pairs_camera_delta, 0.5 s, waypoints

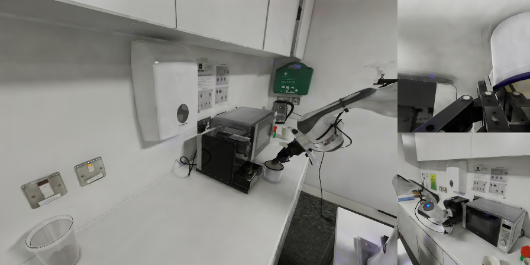R 409 160 892, -59 62 52, -40 33 -85, 11. Camera 546, 0 -93 -36

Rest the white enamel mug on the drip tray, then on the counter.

position x=+2 y=-17 z=-28 rotation rx=-0.1 ry=+4.4 rz=+1.7 grip=-11
